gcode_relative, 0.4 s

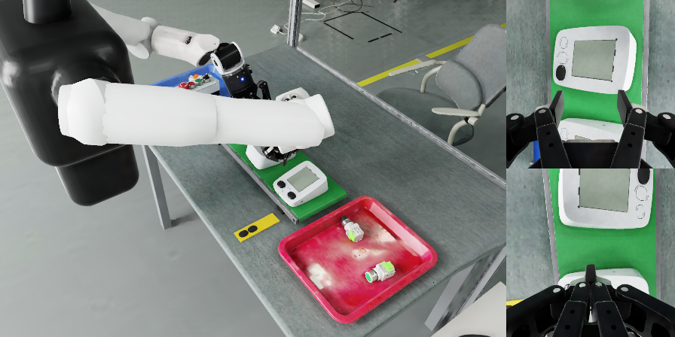R 434 -104 107, 9 23 -97, 100 -4 9, 0. L 446 51 134, 23 -35 -91, -97 -3 -23, 61. Camera -60 -775 870, 37 62 -69, 86 -52 0

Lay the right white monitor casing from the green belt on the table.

T1 G91 G1 X-1.8 Y18.3 Z1.8 A-0.1 B1.1 C-0.4 S0.2
T2 G91 G1 X4.9 Y13.0 Z-22.8 A2.4 B2.8 C-1.2 S62.1
